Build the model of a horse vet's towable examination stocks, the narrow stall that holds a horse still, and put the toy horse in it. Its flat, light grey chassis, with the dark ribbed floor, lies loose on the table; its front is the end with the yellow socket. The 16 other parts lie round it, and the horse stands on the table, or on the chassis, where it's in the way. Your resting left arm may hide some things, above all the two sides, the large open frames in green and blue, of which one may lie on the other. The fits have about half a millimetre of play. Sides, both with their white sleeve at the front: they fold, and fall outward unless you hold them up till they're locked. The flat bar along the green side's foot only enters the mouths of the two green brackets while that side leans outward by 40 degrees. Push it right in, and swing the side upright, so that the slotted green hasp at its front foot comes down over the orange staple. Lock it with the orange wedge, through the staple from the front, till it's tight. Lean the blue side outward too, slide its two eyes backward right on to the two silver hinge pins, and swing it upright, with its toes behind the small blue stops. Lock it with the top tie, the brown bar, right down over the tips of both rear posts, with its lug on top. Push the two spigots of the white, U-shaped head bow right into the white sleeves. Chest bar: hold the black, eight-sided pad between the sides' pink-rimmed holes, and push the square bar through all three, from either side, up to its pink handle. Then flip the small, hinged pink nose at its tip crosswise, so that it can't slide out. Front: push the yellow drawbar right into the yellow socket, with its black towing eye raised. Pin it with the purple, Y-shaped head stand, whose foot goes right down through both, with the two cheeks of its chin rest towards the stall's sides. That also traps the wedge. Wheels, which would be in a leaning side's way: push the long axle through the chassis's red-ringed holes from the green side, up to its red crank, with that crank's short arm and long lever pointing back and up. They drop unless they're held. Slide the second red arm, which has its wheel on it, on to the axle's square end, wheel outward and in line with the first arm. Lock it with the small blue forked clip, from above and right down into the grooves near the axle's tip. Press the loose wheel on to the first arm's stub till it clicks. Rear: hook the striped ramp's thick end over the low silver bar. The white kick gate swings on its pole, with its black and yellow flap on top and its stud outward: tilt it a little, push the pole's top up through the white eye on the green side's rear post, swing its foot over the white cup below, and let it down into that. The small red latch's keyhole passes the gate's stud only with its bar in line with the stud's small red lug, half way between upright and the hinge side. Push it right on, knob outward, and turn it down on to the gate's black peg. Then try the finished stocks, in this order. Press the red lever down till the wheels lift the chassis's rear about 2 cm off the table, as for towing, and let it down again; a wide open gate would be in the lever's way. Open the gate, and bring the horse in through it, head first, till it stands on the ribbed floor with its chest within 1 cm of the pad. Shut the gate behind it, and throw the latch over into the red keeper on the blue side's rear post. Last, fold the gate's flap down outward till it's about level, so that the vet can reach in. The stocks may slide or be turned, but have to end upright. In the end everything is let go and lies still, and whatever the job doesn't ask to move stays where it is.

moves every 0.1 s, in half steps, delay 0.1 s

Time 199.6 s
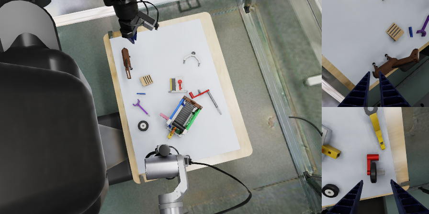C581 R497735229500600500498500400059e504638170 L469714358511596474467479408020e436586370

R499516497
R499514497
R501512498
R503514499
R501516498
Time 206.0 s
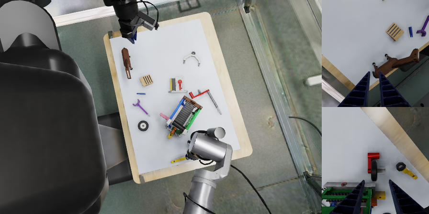C581 R534734244501600500448500415052e512636189 L469714358511596474467479408020e436586370

R502494501
hold
hold
R498492495497514501476
R495486491495528502476
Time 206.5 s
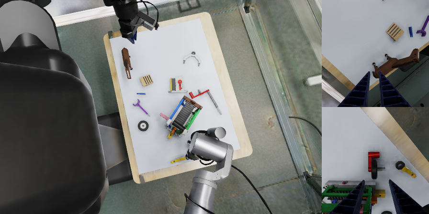C581 R534733244501600499446500416047e512635189 L469714358511596474467479408020e436586370

R492476488491548501486
R488470482488564502500
R486472481488566502500
R487478479488568502500
R486488481487568501500
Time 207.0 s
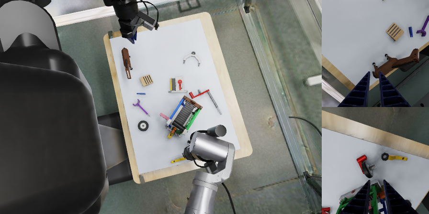C581 R531726240497599490411493454029e512635187 L469714358511596474467479408020e436586370

R487496479487568501500
R483500482488568502500
R484502481488568502500
R483500482488570504500
R483502482488570504500
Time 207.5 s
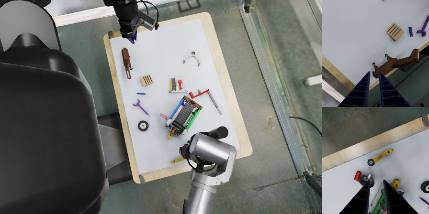C581 R528725235487598484402490519029e510638186 L469714358511596474467479408020e436586370

R483508482486570503500
R484512481486570503500
R484532481488570502500
R484550481488570502500
R482558482488564504500e484516507
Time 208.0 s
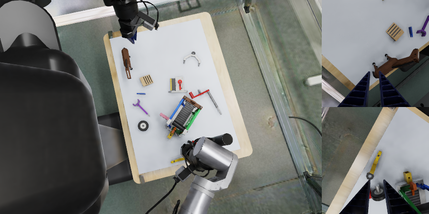C581 R524729230475596485435494576029e506642185 L469714358511596474467479408020e436586370

R487554484488556504500e488514508
R491540485490538503500
R491528490496526500500
R495514496498514499500
R496506498
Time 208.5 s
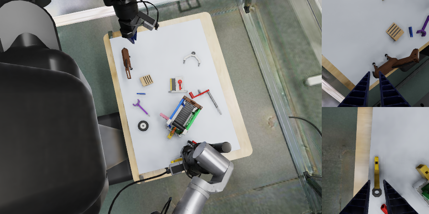C581 R522739227468594489468500595029e503645187 L469714358511596474467479408020e436586370

hold
hold
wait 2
R500506500
R500512500
R498514499
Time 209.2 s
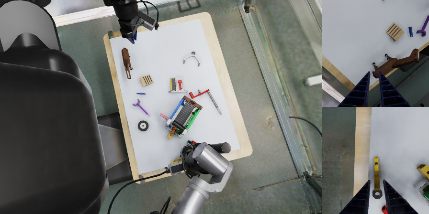C581 R522741227468594490469500595029e502645187 L469714358511596474467479408020e436586370

R498514499
R498512499
R498514499
R498514499
R496514498
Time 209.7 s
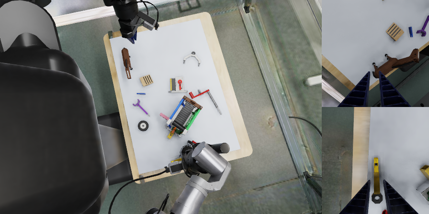C581 R522744227468594490470500595029e502646189 L469714358511596474467479408020e436586370

R497514497
R496514498
R496516498
R496512498
R499508497
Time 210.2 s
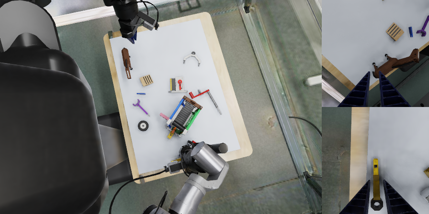C581 R521747227468594490470500595029e501647191 L469714358511596474467479408020e436586370

R499508497
R498506499
hold
hold
hold
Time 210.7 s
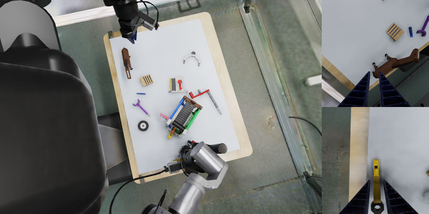C581 R521749227468594490470500595029e501647191 L469714358511596474467479408020e436586370

R501500498500498500472
R500500500500498500472
R500500500500500500485
R500500500500500500490
R500500500500500500489
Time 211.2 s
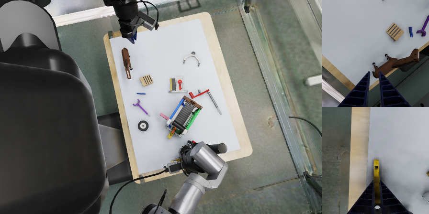C581 R521749227468594490469500595012e501647191 L469714358511596474467479408020e436586370

R500500500500500500489
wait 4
R500480500 L506498491500506496479
R500458500 L509498482499514491479
R497460501506476496490 L518498466499528482492
R493470506512452492490 L523500455499540476500
R487486505515440491490 L526500446498544473500
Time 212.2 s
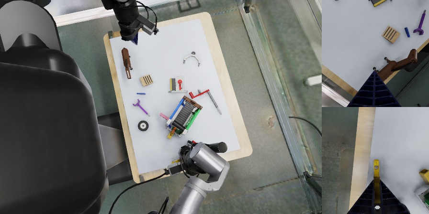C581 R521742227471595488458498591012e502646186 L472714354516595472451483415000e436586371

R486496507515434491490 L527498444499544471500e484516502
R486500507513432490490 L528498442501544470500e486516503
R486500507513432490490 L528498442503544471500
R486500507512432492490 L529498440505546472500
R484500507510434491490 L530498441508546471500
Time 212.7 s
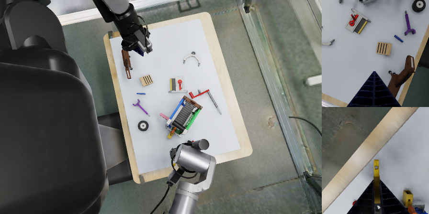C581 R518741229488599488413495549012e501645179 L480714340527590465418502443000e434589371

R488498508508432490490 L526498446507540473500
R486498507508432490490 L523498449506534474500
R487498510508432490490 L517500464505526483500
R485498509506432491490 L511500474505518489500
R487498510506432491490 L514498477507518488500
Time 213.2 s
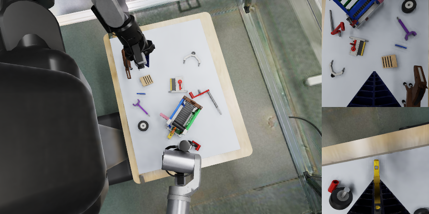C581 R515741231503600493401502488012e502642174 L486714329534585460407524471000e439592371

R486498507506432491490e502492486 L511498472508520486500
R486498507504432491490e501494487 L518498462510526480500
R483500510504434491490 L520500452511532479500
R484500508503432488490 L524500445512536475500
R486498507503432488490 L527500444516538472500
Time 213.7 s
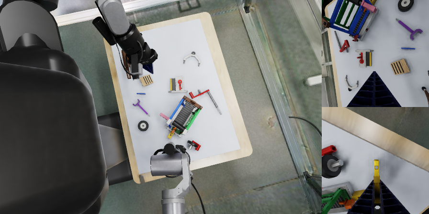C581 R512741234514599502428511432012e503640172 L491713320539582459409542498000e445595370

R483498510503432488490 L527500440516538472500
R485498509501432487490 L527500438518540471500
R482498508499432487490 L527504440521540470500
R485498509499432487490 L527506438520538472500
R484500508499432487490 L527508438522536472500
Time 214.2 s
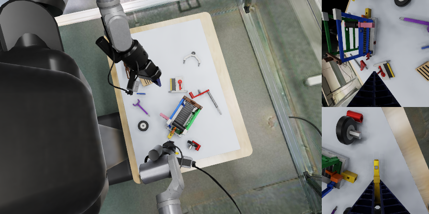C581 R508741237520597514485517403012e507636172 L499714305546578458431561538000e453603367

R485498509500432485490 L529508439525536471500
R484498508498434484490 L529510439527536472500
R484498508498434484490e502498496 L531512439528536473500
R483500510498432484490e496502494 L533510440530534473500
R482502508498436484490 L535510441530532473500
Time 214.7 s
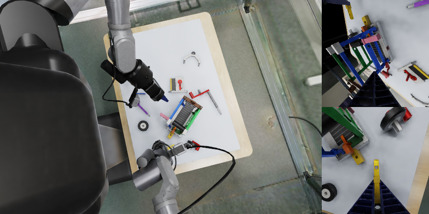C581 R504741240522594526548513413012e509634173 L507717289553575461467561572000e464615359

R484518507495444485490 L531522455519520484500e521546465
R484534508493448486490 L532536470509508493500e502546475
R492534503492464488490e477530508 L525530486
R497528501493478491490e470532494 L516520492
R497516501497494497490 L510512497
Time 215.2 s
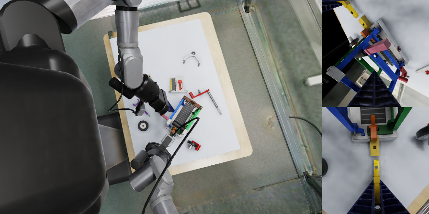C581 R501747241520593531582501443012e508636176 L514723280555575463483554583000e469624351

L503504499e488510504
Le486506507
hold
hold
hold
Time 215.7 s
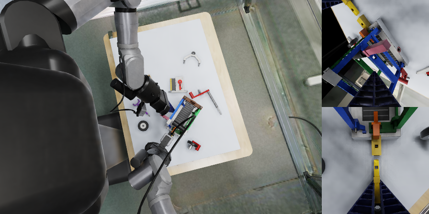C581 R501748241521593530583500445012e506639176 L514724279556575463483554583000e468626351

L500502500
L498508499
L500512500e481516503
L501510498e482516501
L501508503
L501508503
L503508499
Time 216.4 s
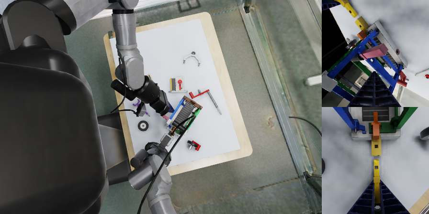C581 R501748241521593530583500444012e506639176 L514726279556575463483554583000e466629351

L500512500
L497510503
L494512504
L493514506
L493518506
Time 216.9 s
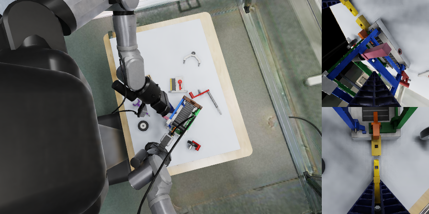C581 R501748241521593530583500444012e506639176 L515726279556574463484554582000e466629351

L491518507
L488518508
L486518507
L485518509
L485516509e500494504
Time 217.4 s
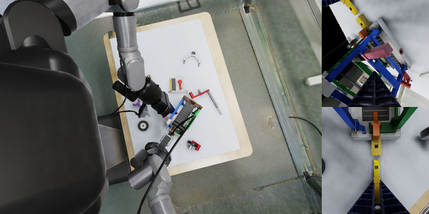C581 R501748241521593530583500444012e506639176 L516726278557573462485555582000e466630350

L485514509e500494504
L485514509
L485516509
L485518509
L485518509
R502502501503502499490 L485518509
R504502506 L485516511
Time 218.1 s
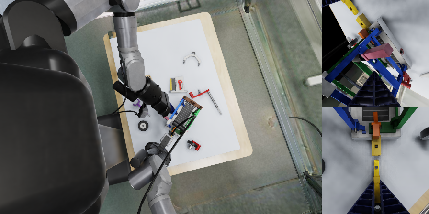C581 R501748242521593531583500444012e506639176 L516726278557573462485555582000e466630350

R506502507e486512492 L485516511
R505500509e484512491 L483516510
R503500503 L483514510
R504502500 L485514511
R505500504 L485516511
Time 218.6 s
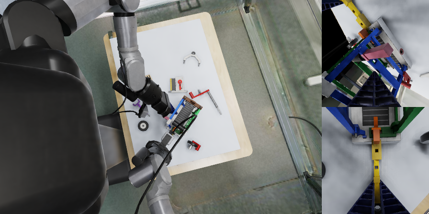C581 R502749243522593531583500444012e504641175 L516726278557573462484555582000e466630350

R503500508 L485520509
R506498511 L485522509
R500500500 L483522510
R500500500500500500490 L482520512501498507500
L482516512501498507500
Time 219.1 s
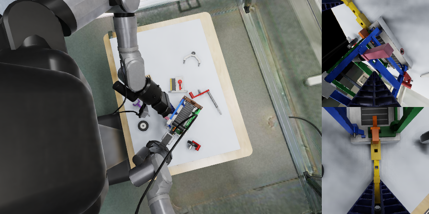C581 R502749243521593531583500444012e504641175 L517727278557572462485555582000e466630350

L482514512501498507500
L483514510502498505500
L483518510
L483520510
L483522510
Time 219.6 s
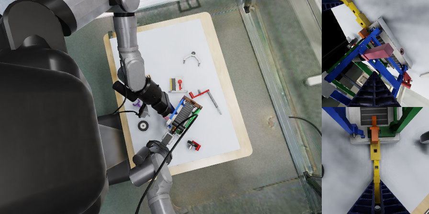C581 R502749243521593531582500443012e504641175 L517727278557573462485555582000e466630350

L483520510501498507500
L483518510501498507500
L483514510501498507500
L483512510501498507500
L483514510
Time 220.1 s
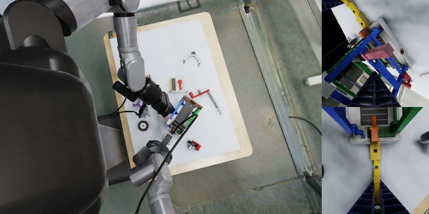C581 R502749243521593530582500443012e504641175 L517727278557573462484555582000e466630350

L484518508
L485522509
R499498497 L485522509
R497498497 L483520510
R497498497 L483516510
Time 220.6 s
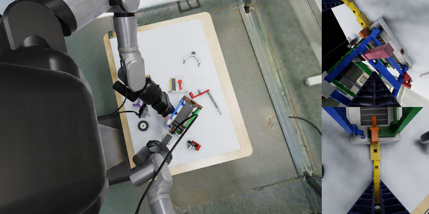C581 R502749243521593531583500444012e504641175 L517727278557573462484555582000e466630350

R497498497 L483512510
R499498497500498500490 L483510510
R498498499e490504487 L483514510
R499498502e489506489 L485518509
R501498503 L487522510
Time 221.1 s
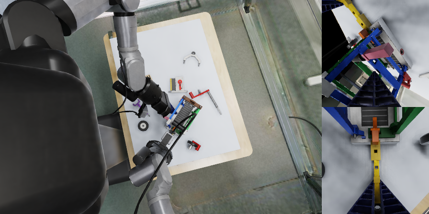C581 R502748243521593531583499445012e504641175 L516726278557573462484555582000e466630350

R503498503 L487522510
R504500506 L485518509
R506500511 L485514511
R509498515 L485510511
R508498512 L485512511
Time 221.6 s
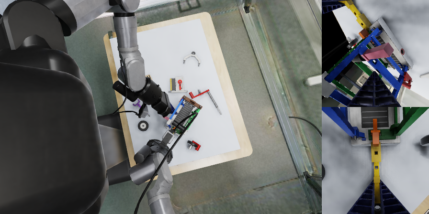C581 R503748244521593531583500444012e503641175 L516727278557573462484555582000e466630350

R510498513 L485516509
R511498515 L485520509
R510498513 L485520509
R508498512 L485518509
R509498515 L485514509
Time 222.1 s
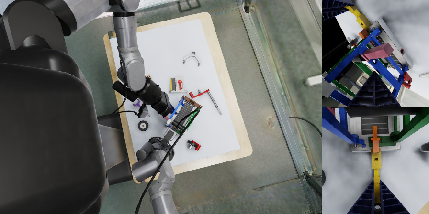C581 R504748247521593531583500444012e504641178 L516727278557573462484555582000e466630350

R510498513 L485512509
R510498513 L485512509
R509498515 L485514509
R508498512 L485518509
R508496512 L485522509
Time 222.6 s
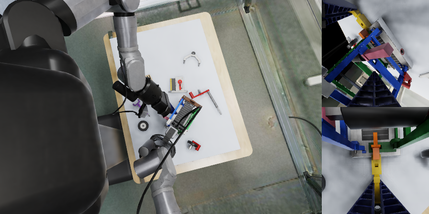C581 R506748249521593530583500445012e505641180 L516727278557573462484555582000e466630350

R510496513 L485522509
R508496512 L485518509
R507498509 L483514510
R506498507 L483510510
R500500500500500500490 L483512510
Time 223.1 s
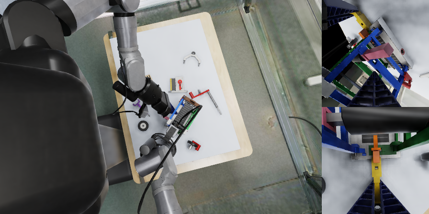C581 R507748250521593530583500445012e505641181 L516727278557573462484555582000e466630350

R500500500 L484516507
L487520505
L487522505
L484518507
L482514508
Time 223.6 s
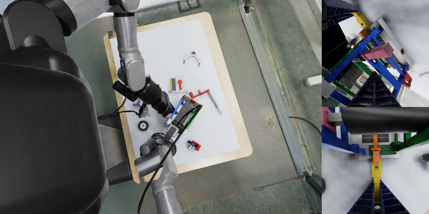C581 R507748250521593530583499445012e505641181 L517727278557573462484555582000e466630350

L482510508
L481506510
L479504509
L478500511e470504516
L478494512e461504521
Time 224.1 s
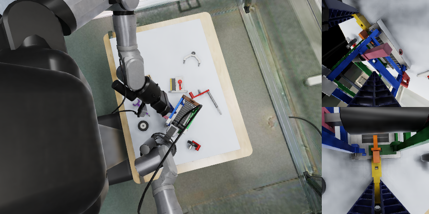C581 R507748251521593530583500445012e505641181 L515726279556574463483554582000e465629351

L472482517
L472468517
L477470514
L481478510e468492519
L490488504e474500511
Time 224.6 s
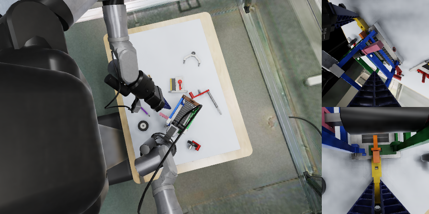C581 R507748251521593530583500445012e505642181 L509721283555575463482554583000e458626357

L497496501
hold
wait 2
R500500500500500500514 L500500500500500500524
R500500500500500500508 L500500500500500500524
R500500500500500500505 L500500500500500500517
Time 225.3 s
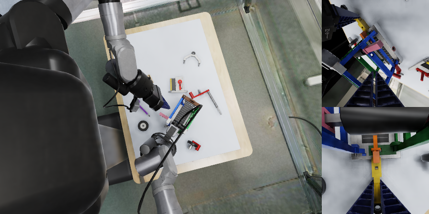C581 R507748251521593530583500445017e505641181 L508720284555575463482554582014e455626358

hold
hold
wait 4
R495488496 L494504510498490504500
R493476491 L490510520496478509500
R492454488 L479516535493460517500
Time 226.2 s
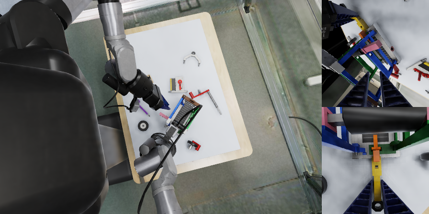C581 R506747250521593530583500444020e506641180 L507721285556576466477554581023e454627358

R491440490 L473520545489446521500
R498440469502514505500 L464524541488442525500
R502446442505528509500 L464522540488440525500
R508456421504536510500 L465520527488442525500
R503462419506538511500 L463522522488442525500
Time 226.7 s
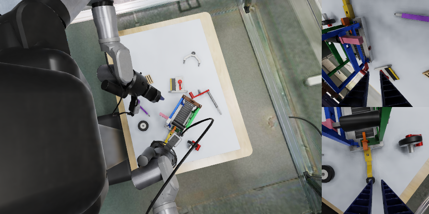C581 R506734240521593528574503433020e507633168 L499726297551585485431550552023e449631358

R507464419506540511500 L462522513488442523500
R505466418506542511500 L461524510489440526500
R507464419504542510500 L460522503488440525500
R505464418504540512500 L462522502490440524500
R508464417506540511500 L457524493489440526500
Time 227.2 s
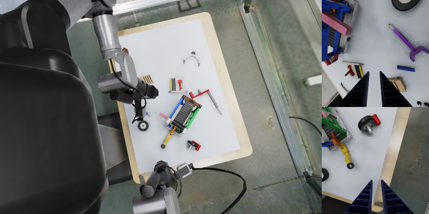C581 R508725218522595524543513411020e500620148 L488733300533594499406533500023e447638353

R509464415504540510500 L460524488490440524500
R505466418504540510500 L456524482490440524500
R509466424504538510500 L453524472489442526500
R506472433503532510500 L457522472491448522500
R509476445504528506500 L465520475492454519500
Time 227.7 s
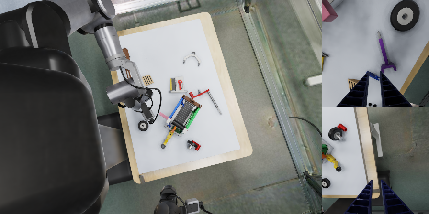C581 R510717197520596521508520402020e493602136 L476739295509600501415508448023e445646347

R502484464503518503500 L473514482494468515500
R502490473501512503500 L485508490496478509500
R500494489 L493504495498490504500
R502498494
hold
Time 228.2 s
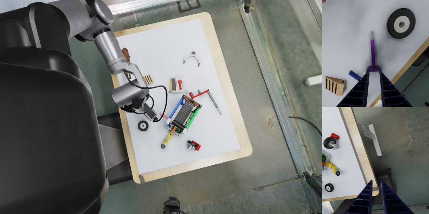C581 R511714190520596520495522403020e489595133 L471741291500600498428499431023e443649343

hold
L500506500
L500512500
L498514499500498500500
L498514499
L498514499
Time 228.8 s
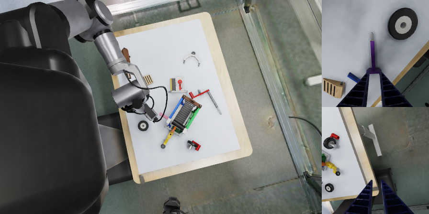C581 R511714190520596520494522403020e489595133 L471743291500600498429499430023e442649343

L499514502
L499514502
L499514502
L498514499
L498514499
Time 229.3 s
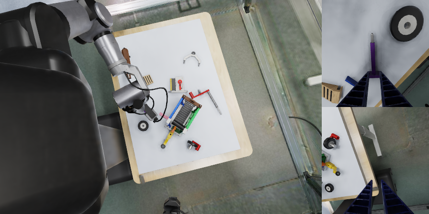C581 R511714190520596520494522403020e489595133 L471747291500600498429499430023e442650342

L500514500
L499512502
L499510502
L498510499
L498506499
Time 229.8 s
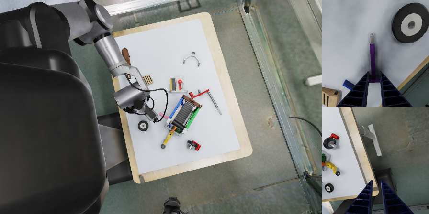C581 R511714190520596520494522403020e489595133 L471749291500600498429499430023e442651341

L500500500
hold
L500498500
hold
L501498498
L503496499
L505496498502500501500
L508498497
L506500496
